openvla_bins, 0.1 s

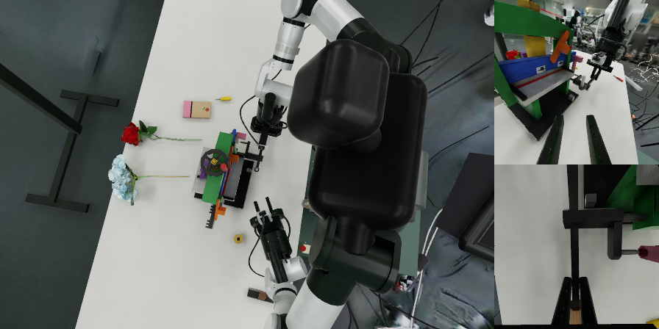R 68 -115 1238, -7 49 87, -97 -22 4, 10. L 53 136 1125, -27 -85 46, 93 -35 -9, 30. Camera 1250, 0 -22 -97

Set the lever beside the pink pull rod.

127 128 128 128 128 128 0 128 128 128 128 128 128 89
